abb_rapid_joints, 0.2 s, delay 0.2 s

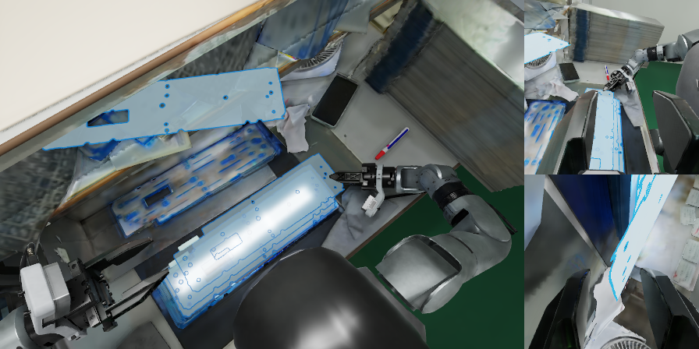R joints 13 -54 -9 17 -93 -45 -45, 187 -263 45, 67 61 -42, 14 45 88, 34. L joints -56 86 -5 -2 -81 44 -82, 215 113 348, -9 -99 -12, -99 7 13, 40. Camera 118 19 718, 26 -20 -94, -62 -79 0
T_ROB_R: MoveAbsJ [12.6,-53.7,-9.4,17.1,-92.6,-44.6,-45.3], vmax, fine, tool0;
T_ROB_R: g_MoveTo 34.2;
T_ROB_L: MoveAbsJ [-55.8,85.6,-4.8,-2.3,-81.4,44.3,-81.6], vmax, fine, tool0;
T_ROB_L: g_MoveTo 40.3;

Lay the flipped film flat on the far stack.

T_ROB_R: MoveAbsJ [14.8,-50.0,-10.4,10.3,-90.2,-42.9,-38.4], vmax, fine, tool0;
T_ROB_R: g_MoveTo 34.3;
T_ROB_L: g_MoveTo 39.2;
